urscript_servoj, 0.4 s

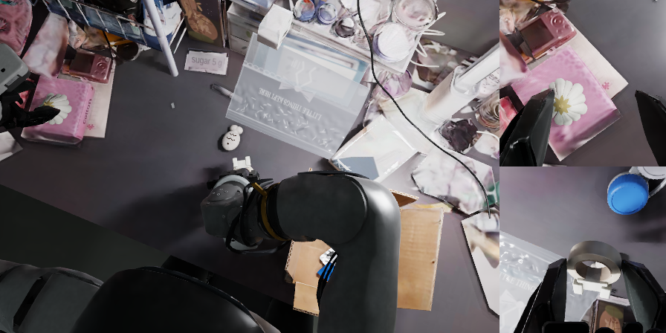R joints -111 -7 116 -11 -24 12 54, 244 57 66, 50 7 -86, -43 89 -17, 39. L joints 11 73 37 10 -13 40 -72, 229 396 136, 57 -17 -80, -39 -92 -9, 56. Camera 99 -14 727, 24 10 -97, 37 -93 0
servoj([-1.9349, -0.1164, 2.0324, -0.1969, -0.4112, 0.2156, 0.9491]) # right
rq_move(133) # right
servoj([0.1855, 1.2701, 0.6507, 0.1823, -0.2252, 0.6954, -1.2632]) # left
rq_move(82) # left

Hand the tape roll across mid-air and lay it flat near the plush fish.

servoj([-2.0250, -0.1074, 2.1209, -0.1937, -0.8603, 0.0200, 0.6881]) # right
rq_move(177) # right
servoj([0.0876, 1.3408, 0.4344, -0.1699, -0.2738, 0.5452, -1.3151]) # left
rq_move(86) # left
